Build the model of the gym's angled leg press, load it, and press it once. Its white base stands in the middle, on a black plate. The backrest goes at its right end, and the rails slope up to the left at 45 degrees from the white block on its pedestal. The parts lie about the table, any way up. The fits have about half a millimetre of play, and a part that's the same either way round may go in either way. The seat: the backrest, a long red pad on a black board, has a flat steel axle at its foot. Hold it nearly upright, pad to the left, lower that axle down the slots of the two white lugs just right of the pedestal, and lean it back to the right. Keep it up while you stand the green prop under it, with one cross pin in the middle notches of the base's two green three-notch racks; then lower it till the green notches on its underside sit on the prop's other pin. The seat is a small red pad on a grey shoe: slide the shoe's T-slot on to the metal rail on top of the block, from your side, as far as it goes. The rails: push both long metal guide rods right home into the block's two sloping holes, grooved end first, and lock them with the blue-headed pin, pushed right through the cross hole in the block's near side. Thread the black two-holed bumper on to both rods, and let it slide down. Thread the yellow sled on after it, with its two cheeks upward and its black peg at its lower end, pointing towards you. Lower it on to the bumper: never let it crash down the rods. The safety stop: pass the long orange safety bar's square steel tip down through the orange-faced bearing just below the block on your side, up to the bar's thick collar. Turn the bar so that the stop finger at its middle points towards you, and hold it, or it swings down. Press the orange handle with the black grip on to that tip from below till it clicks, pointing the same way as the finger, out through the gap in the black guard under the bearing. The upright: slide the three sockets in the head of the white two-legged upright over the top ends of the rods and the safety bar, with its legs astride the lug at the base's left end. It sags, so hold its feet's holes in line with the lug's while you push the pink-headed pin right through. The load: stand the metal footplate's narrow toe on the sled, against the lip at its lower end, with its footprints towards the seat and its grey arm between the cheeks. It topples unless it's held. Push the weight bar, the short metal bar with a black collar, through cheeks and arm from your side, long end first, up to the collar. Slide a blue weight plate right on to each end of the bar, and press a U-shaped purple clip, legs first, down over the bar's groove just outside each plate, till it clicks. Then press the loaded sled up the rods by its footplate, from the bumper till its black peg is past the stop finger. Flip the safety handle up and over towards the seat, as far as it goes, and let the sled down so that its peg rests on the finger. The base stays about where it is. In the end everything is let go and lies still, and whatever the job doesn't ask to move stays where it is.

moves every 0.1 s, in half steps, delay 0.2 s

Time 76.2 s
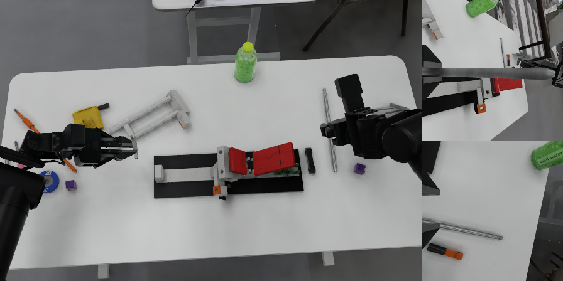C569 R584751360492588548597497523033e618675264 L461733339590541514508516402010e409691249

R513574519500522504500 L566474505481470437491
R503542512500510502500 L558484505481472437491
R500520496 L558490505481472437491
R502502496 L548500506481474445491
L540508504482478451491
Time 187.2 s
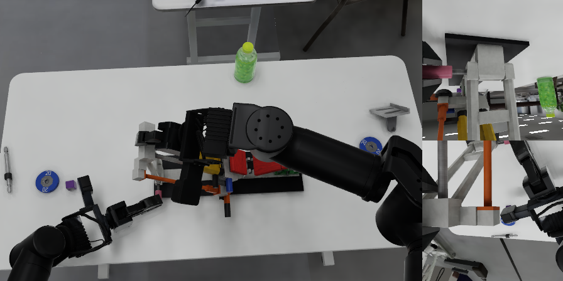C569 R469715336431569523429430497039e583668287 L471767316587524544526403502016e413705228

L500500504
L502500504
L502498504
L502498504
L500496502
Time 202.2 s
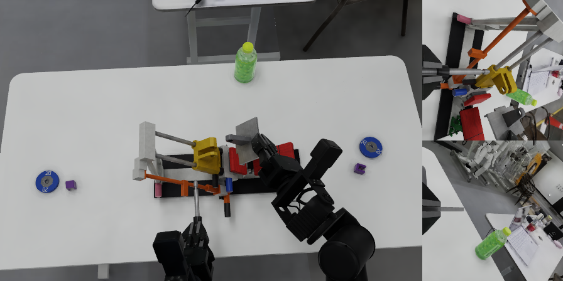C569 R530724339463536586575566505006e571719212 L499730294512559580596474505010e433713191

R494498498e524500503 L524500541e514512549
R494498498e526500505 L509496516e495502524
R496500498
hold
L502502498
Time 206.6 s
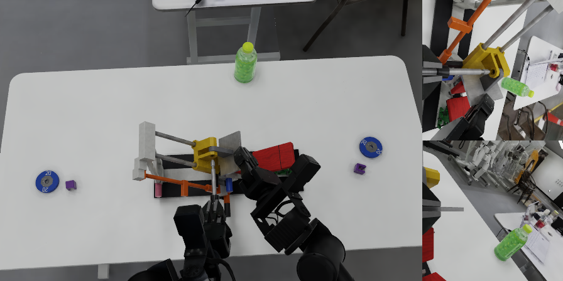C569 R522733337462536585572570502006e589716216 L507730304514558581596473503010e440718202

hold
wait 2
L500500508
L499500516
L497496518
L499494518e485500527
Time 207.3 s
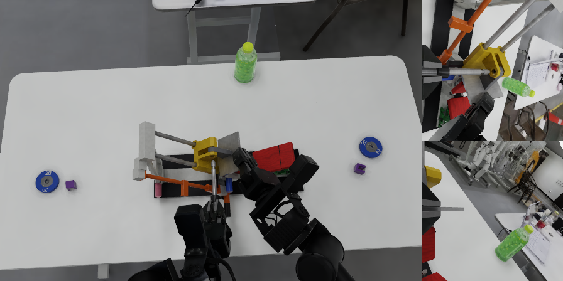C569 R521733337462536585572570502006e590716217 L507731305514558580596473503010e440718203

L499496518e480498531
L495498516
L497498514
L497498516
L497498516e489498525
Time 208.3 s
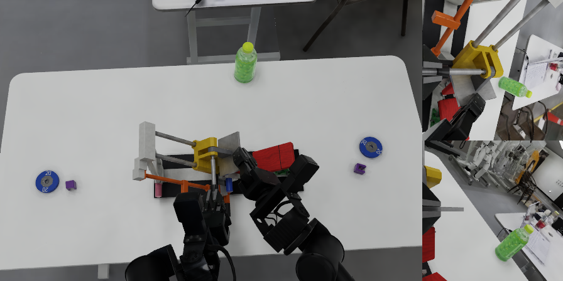C569 R521733337462536585572570503006e590716217 L506730310514558580596472503010e437718211

L498498508
L497498514
L497496514
L497498512
L498498508e487496517
L498498508e483496519
L498498506
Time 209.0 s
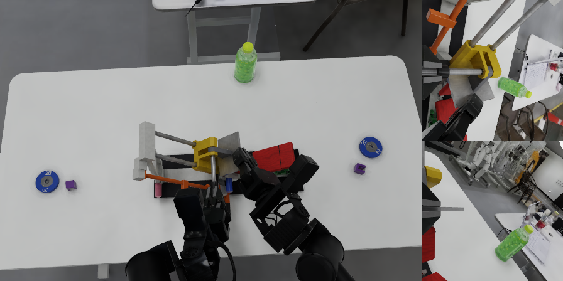C569 R521734337462536585572570503006e590716217 L506730312514558580596473503010e438718212

L500498506
L500496506
L500496506
L498496506
L496496506e487496511
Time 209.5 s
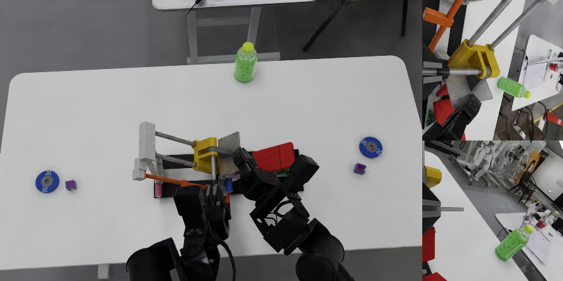C569 R521734337462536585572570503006e590716217 L506730313514558580596473503010e436718215

L498498510e487496517
L497498516
L497498512
L498498506
L498498504
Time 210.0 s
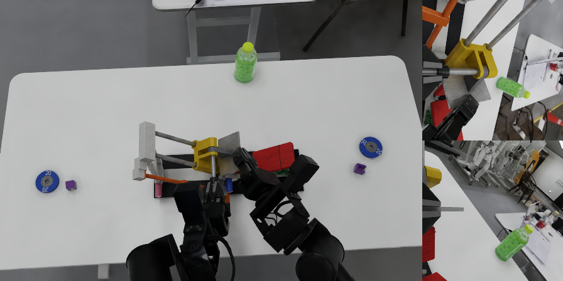C569 R521734337462536585572570503006e590716217 L506730315514558580596473503010e434717218

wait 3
L500498508
L499498514
L497498516
L499498516
L499500516
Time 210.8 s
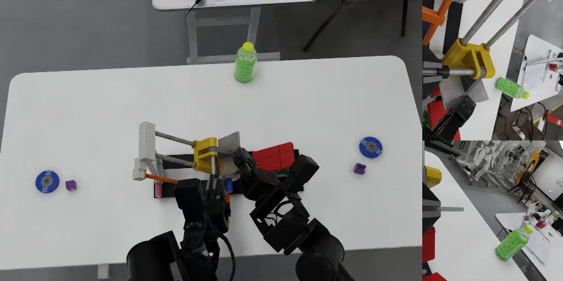C569 R521734337462536585572570502006e590716217 L506730317514558580596473503010e435717219

L499500516
L500500510e491496516
L500498506e489496512
hold
hold
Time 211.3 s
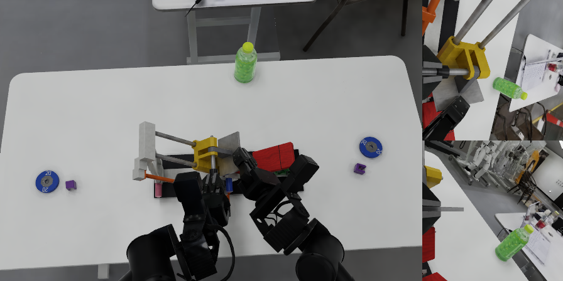C569 R521734337462536585572570502006e590716217 L506730320514558580596472503010e435717222

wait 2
R500500500500500500514 L498500506
R500500500500500500512 L499500512
R500500500500500500510 L499500514
L499500516
Re512496509 L499500516
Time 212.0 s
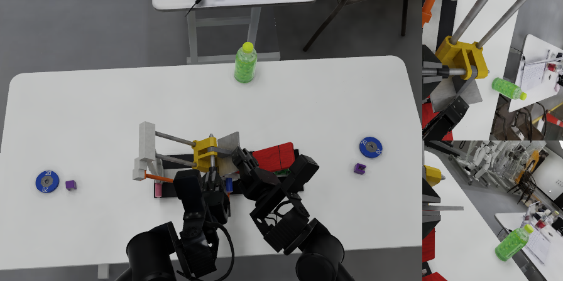C569 R521734337462536585572570502016e590716217 L506730321513558581596473503010e434716223

Re514496509 L501500518
L501500512
L500500506e494496508
Le492496506
hold
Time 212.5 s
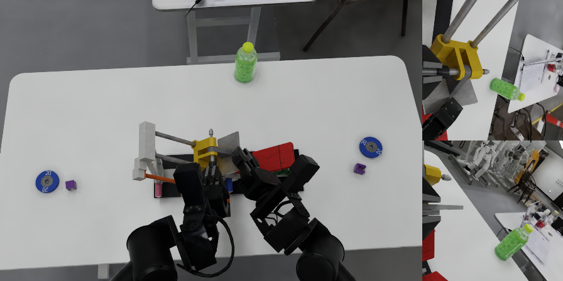C569 R521734337462536585572569502017e592715217 L506730324513558581596473504010e435716226

hold
hold
hold
hold
hold
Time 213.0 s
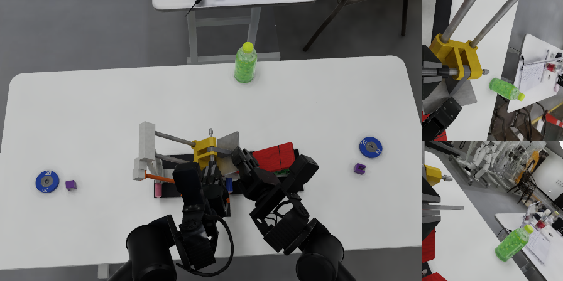C569 R521734337462536585572570502017e592715218 L506730324513558581596473503010e434716226

L502500506
L501500512
L501500514
L499500514
L499498516
L499498516
L500498510
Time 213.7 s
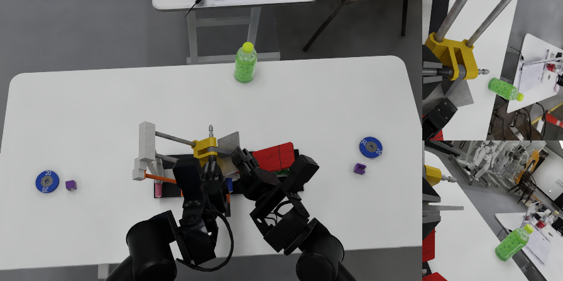C569 R521734337462536585572570502017e592715218 L506730327513558581596473503010e435715228

L500498506e494496508
L498500504e492496508
hold
hold
hold
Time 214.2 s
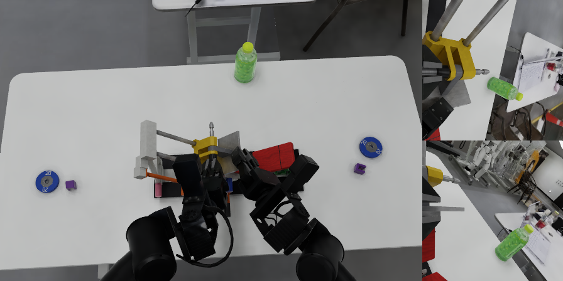C569 R521734337462536585572570502017e592715218 L506730328514558580596472503010e434715230

hold
L498500504
L500500508
L500500506
L500500506
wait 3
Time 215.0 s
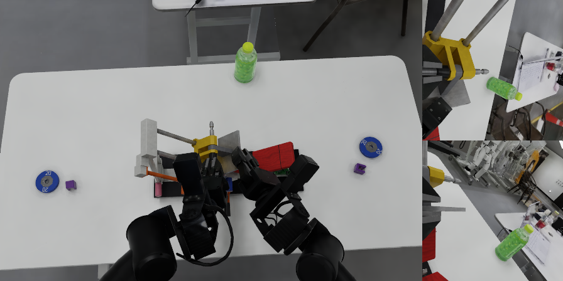C569 R521734337462536585572570502017e592715218 L506730329514558581596473503010e434715231

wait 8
L498502502500500500514
L500500500500500500512
L500500500500500500509
hold
hold
hold
hold
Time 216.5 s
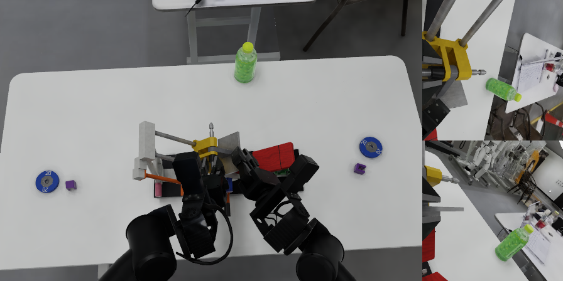C569 R521734337462536585572570502017e592715218 L505730329513557581596473503020e434715231

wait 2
R510490500 L501492486
R522480501 L497484474
R540460502 L492472456
R550450502 L489464445
R554452507493496488500 L469466438494496500500
R552462506483492477500 L449474433486490499500
R573486520479490469509 L417490444482486501505
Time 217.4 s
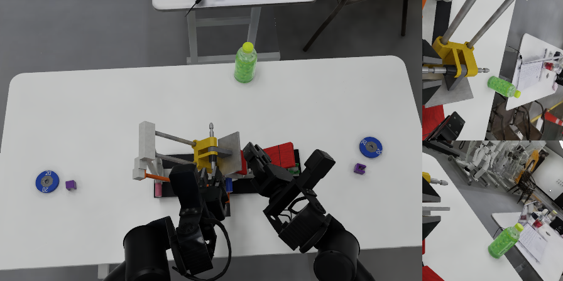C569 R529727337462539584573569501017e599712219 L504723320514558580596472503020e431715226

R593514526476490465509 L398504455480486501505
R617538532478492467520 L371520472478484503514e438476447
R625544532479492471515 L363528481478482501512e432468447
R631554526479494471524 L354534493480482503518
R629552528481494473516 L356538499480484503513
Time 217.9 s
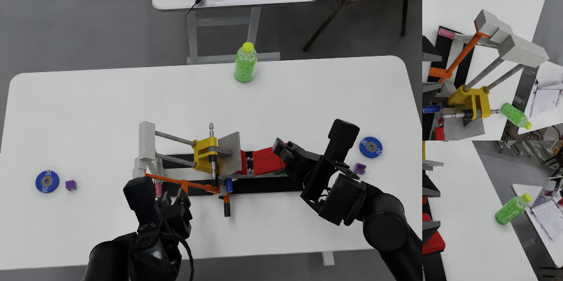C569 R549731340468565569588548496033e613702231 L482724308507572570595473518030e419710216

R627554526481494477524 L357542507482484501519
R625554524481494477516 L357544511482484501513
R625554524483496477524 L361546515480486503518
R625554524483496477516 L361548521480486503513
R623554522481494477515 L365548528480486501519e457450520
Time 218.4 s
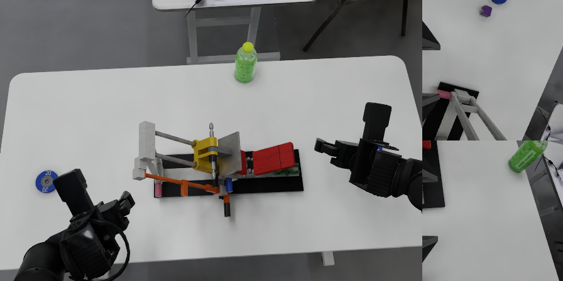C569 R581746346480582554596526495066e623690241 L448734308499583556591478534055e402698209

R621554524481494477507 L366548532480484501513e462456532
R605548525483494479500 L368550540480484503516
R587546522483494481500 L376554544480486501510
R557548523487496485500 L385556553478484499506
R541550524490498490500 L391556561476482499500
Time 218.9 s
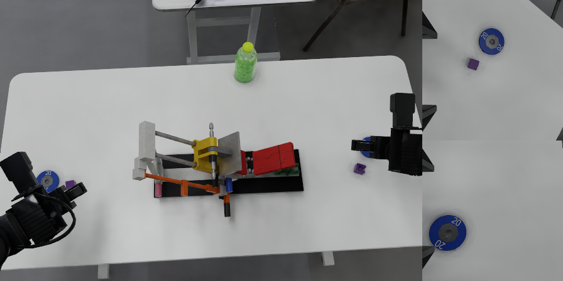C569 R611760350495592540600506498083e622683254 L416747315493592539586487549080e394689217

R515530515496498496500 L419556568478482499500
R502508504 L441554571480484499500
R496498502 L477552561484488497500
L494550552488490497500
L506530532494496498500
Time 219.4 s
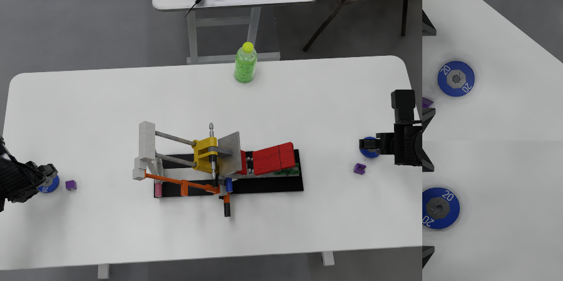C569 R618768354500594535600500500083e616681262 L393763328488598517578499562083e400688240

L507506514
L502498504
L502502500
hold
R500524506498498500500 L500524502
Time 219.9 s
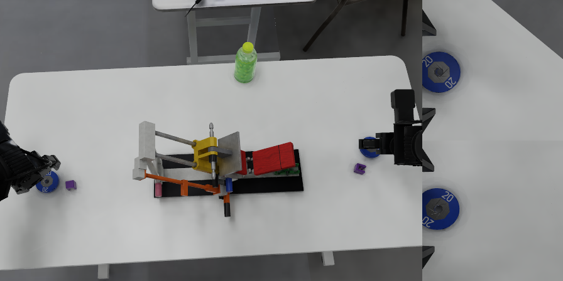C569 R618768354500594535600500500083e616681263 L393768333488598513576501565083e406686252

R499546514498494500500 L498548506
R495546516 L498548506
R497536514 L500536508
R499526512 L500524508
R500522508 L500520504
R500510506500498498460 L500512504500498498460
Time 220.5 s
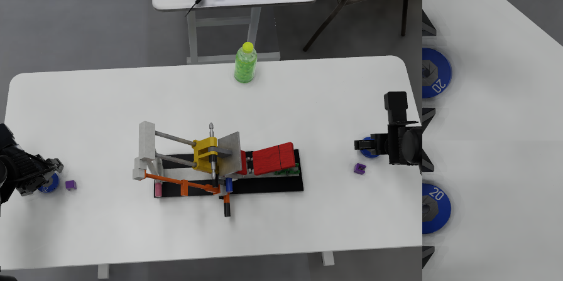C569 R617777357499594534600500502083e609682268 L392777334488598513577500564083e410686257

R500504502500498498460 L502504502500498500460
R500500502500500500460 L502498502500500500460
R500500500500500500460 L500500500500500500460
R500500500500500500460 L500500500500500500460
R500500500500500500460 L502496502502500500460
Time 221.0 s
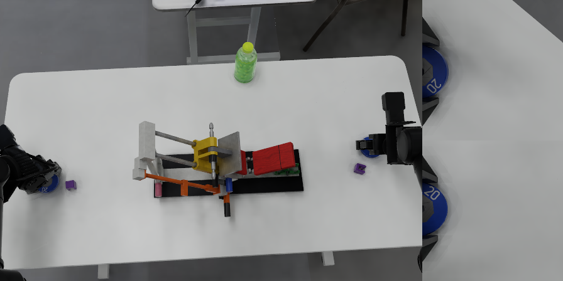C569 R618778357499594534600500503062e606682270 L392779334489599513576500565062e412685259

hold
L496500498
L494500500
L496498500e502496504
L502498502e502498502
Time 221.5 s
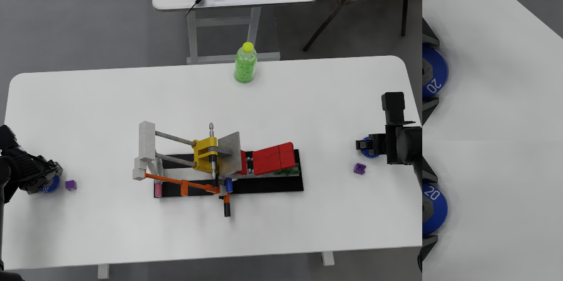C569 R618779357499594534600500503062e606682270 L392779334489598514576500564062e412685258

L502500500e500500500
Le502500502
hold
hold
hold
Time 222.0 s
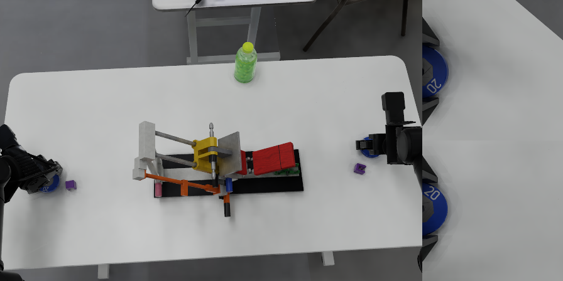C569 R618779357499594534600500503062e607682269 L393779334489598514576500565062e411686258

hold
Re500500500
Re500500500
Re500500500
Re500500500
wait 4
R492470494516500501490 L508474498510508506490
R492470494516500501490 L508470498512510507490
R495458484522498501490 L508458490516514511490
R457444472540498502490 L527444481525520521490
R467462470530498499490 L531456483521516515490
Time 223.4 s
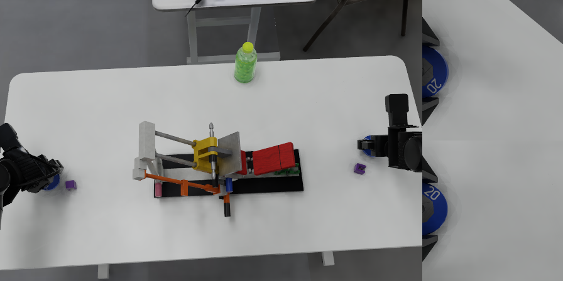C569 R617774357499591542600500502062e615684260 L394774335486597520579499561062e406688249

R453476446528496501490 L546462468523520517490
R424448446544498502490 L568436465535526528490
R398442421550498502490 L600418453539534532490
R382458408544496502490 L615426441535532528490
R382460412542496502490 L613426443535530528490
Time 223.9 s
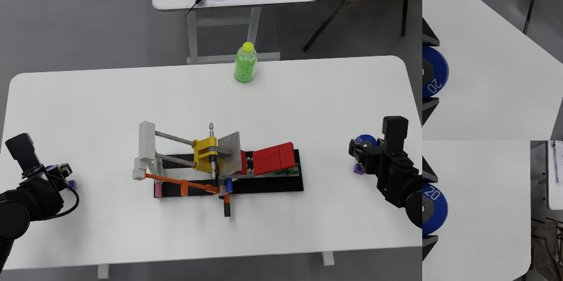C569 R604758350500569573600499502062e628686235 L406758331473583549589503545062e396690228

R380460418540496504490 L615428445533530526490
R374462422536498504490 L617432444531530526490
R371464426536498506490 L617430446533530526490
R369462432536498506490 L619432446533530526490
R371466436536498504490 L619434448535532528490
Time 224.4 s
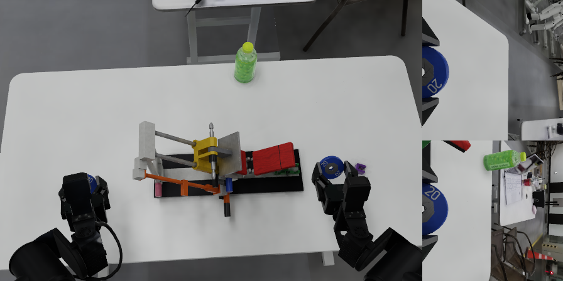C569 R575746332498535594600497503062e625693217 L433736320471553579596517524062e393688214

R367464442536498506490 L621434448537534528490
R368468450534498506490 L602448455535532526490
R366468454534498504490 L584458462531530524490
R365470466536500504490 L557476475525526521490
R361472471536500504490 L541486482523522519490
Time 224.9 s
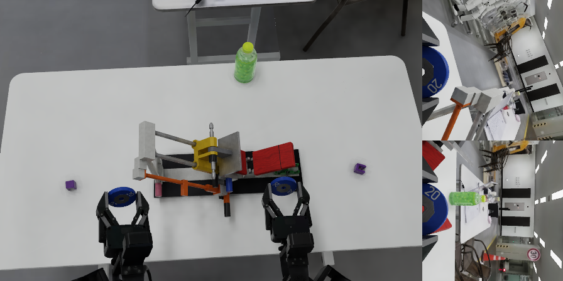C569 R546736319496505600600498504062e610706210 L457719309483519597593535509062e395691211

R373478486534498504490 L518500493511512513490
R386482499532498504490 L508508496500506504490
R413488522526500501490 L504504500
R428492537518500501490 L504504500
R465494528510500500490e465500552 L504504500
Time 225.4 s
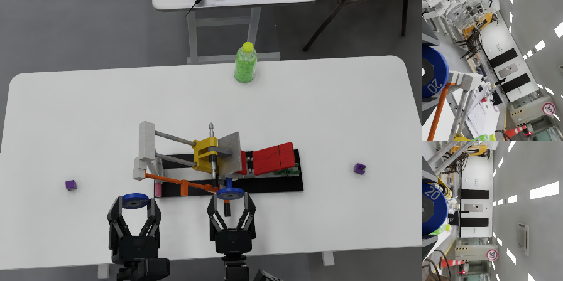C569 R515730312496474596600498503062e583718216 L465715306495501600589546504062e395690211

R486494509e495498528 L504504500
R498498500 L502504500
R500500500
hold
hold
